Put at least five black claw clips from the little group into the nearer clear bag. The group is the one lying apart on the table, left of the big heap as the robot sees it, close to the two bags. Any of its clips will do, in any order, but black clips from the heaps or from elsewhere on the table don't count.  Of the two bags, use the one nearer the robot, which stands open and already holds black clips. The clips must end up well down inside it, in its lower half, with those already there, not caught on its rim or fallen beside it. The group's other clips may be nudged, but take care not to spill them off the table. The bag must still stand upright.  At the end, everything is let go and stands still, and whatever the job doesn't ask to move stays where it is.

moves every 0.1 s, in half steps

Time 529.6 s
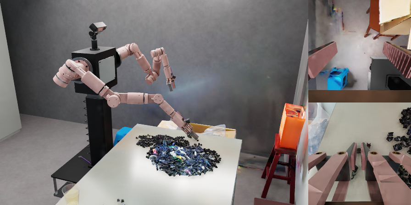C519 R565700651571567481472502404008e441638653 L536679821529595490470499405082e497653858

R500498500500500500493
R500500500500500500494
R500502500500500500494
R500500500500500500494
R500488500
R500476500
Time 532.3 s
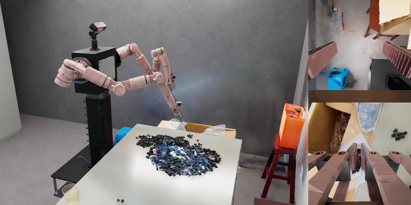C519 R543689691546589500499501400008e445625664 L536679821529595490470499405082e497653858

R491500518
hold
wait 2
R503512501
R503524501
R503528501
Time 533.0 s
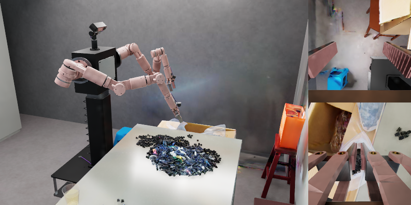C519 R543692691546589500499501400008e445624665 L536679821529595490470499405082e497653858

R503526503
R501526504
R501526502
R498526501
R500520500
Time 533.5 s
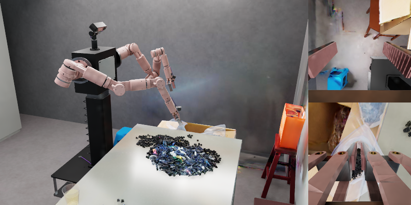C519 R544699691546589500499501400008e445624666 L536679821529595490470499405082e497653858

R500518500
R498516501
R498508501501500502514
R500502500501500502507
hold
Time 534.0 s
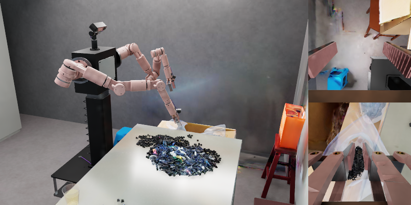C519 R543702691545589500498501400015e445624666 L536679821529595490470499405082e497653858

hold
hold
hold
R501488502
R501476502
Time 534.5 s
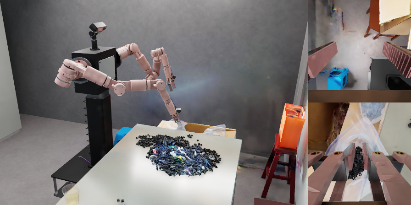C519 R543701691545589500498501400015e445624666 L536679821529595490470499405082e497653858

R501472502e498506494
R500474500e500506494
R500474500
R501472497
R502472499
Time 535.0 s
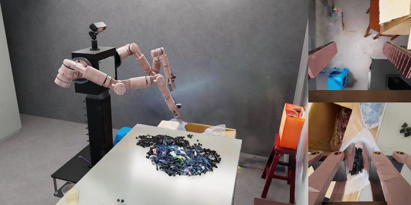C519 R543693692545589501498502400015e445623666 L536679821529595490470499405082e497653858

R502484499
R504484494500502494505
R506478487499506490505
R505478485498506488500
R505480485498506488500
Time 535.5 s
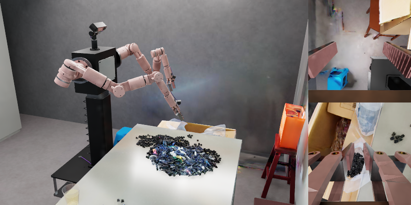C519 R545686690552585498495501400018e444628664 L536679821529595490470499405082e497653858

R505480485499506490500
R505484490499504492500
R502494495
hold
hold
